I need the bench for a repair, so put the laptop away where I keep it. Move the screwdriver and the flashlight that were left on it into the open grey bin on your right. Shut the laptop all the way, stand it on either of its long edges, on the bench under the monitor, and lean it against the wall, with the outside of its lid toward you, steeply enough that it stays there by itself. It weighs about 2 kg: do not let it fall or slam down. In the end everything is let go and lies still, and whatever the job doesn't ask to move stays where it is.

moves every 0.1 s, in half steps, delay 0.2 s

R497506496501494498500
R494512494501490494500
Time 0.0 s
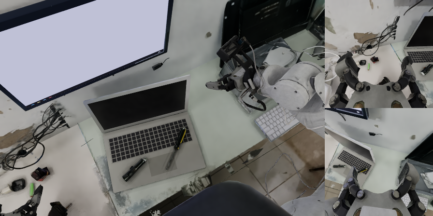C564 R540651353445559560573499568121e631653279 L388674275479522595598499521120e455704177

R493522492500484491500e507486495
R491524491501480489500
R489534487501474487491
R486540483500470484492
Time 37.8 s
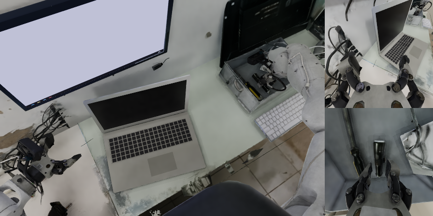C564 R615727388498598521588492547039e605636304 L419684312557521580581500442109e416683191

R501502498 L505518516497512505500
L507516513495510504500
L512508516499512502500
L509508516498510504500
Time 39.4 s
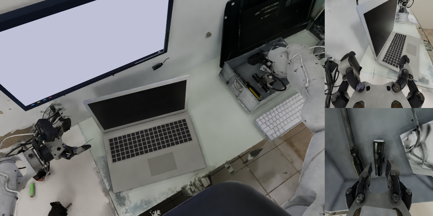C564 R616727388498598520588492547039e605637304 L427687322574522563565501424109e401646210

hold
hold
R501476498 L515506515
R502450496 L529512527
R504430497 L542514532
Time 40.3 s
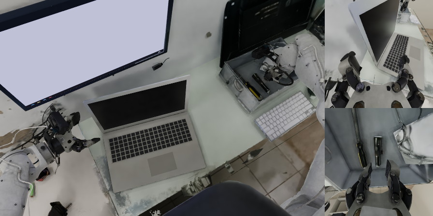C564 R616713386498598520588492547039e610629300 L435690329574522563565501424109e405648216

R483426489499504506500 L531514522
R484454496502502505500 L518510512e509492516
R468468492500506509500 L516508509e507490515
R453470477495510513500 L516508513
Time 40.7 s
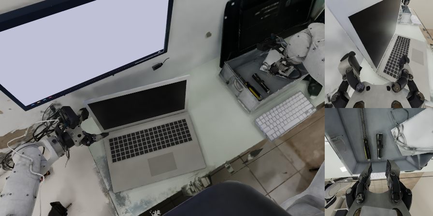C564 R614700384496598519589494545039e615624296 L442692334575522563564500423109e408649221

R441462474496510516500 L524506515
R434474475498510517500 L518502501500502500500
R430488473497510519500 L512500486500504500500
R430494470494510519500 L510498478500506500500
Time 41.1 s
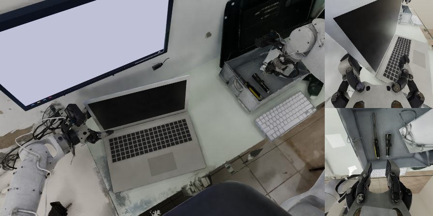C564 R605694380490598517592503538039e618622293 L445693337575522562564500423109e410649224

R458496481496506511500 L509498484
R458496481497506510500 L512496479501506498500
R443498475494512515500 L513494473502510496500
R430496470494512519500 L516494467502512496500e493484496
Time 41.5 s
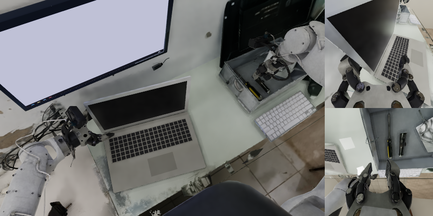C564 R594693375480597515594514531039e621622291 L446693334576522561562501422109e408648222

R457498483498506512500 L513494480501508498500e497480501
R458498481499506511506 L510494474500512500500
R443500475496512516506 L512490461500518496500
R429500468494512519500 L512488457501520494500
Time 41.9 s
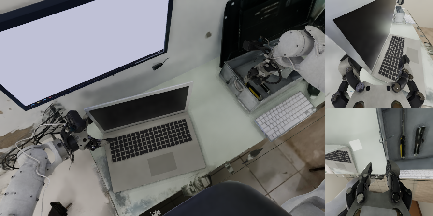C564 R583693371472595513594524524040e623624289 L447693329580521557558501418109e407646221

R458500481496506511500 L509490475503512495500
R459504480496506511500 L509492475501512494500
R446510473496512516500 L509494464500516496500e504474514
R436516463495512518500 L508498456499520497500
